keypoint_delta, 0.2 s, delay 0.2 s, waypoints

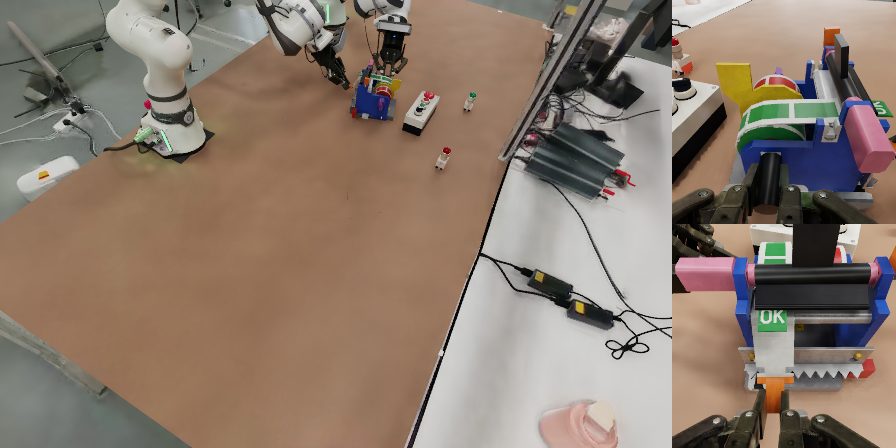R 90 794 1244, 63 76 -13, -18 -2 -98, 15. L 240 774 1268, -15 56 -81, -98 0 19, 20. Camera 863, 5 80 60, 100 -6 0

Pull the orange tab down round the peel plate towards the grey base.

R496506499496501486502502515 L501499499518501497478502505
